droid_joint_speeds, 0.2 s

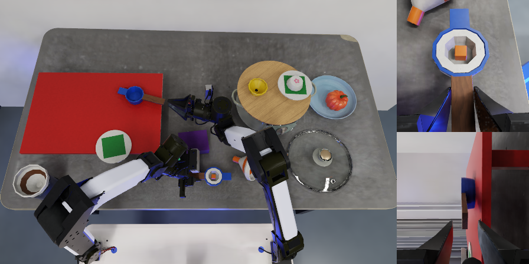R joints 25 136 79 60 -48 91, 467 60 122, 29 96 -1, -1 0 -100, 25. L joints -45 99 57 -18 26 40, 228 -32 63, -2 -63 -78, -100 3 1, 22. Camera -1 -3 993, 38 -3 -92, -1 -100 3

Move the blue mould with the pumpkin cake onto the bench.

[0.00, 0.00, 0.00, 0.00, 0.00, 0.00, 0.72, 0.04, -0.48, -0.26, 0.05, -0.35, -0.62, 0.89]
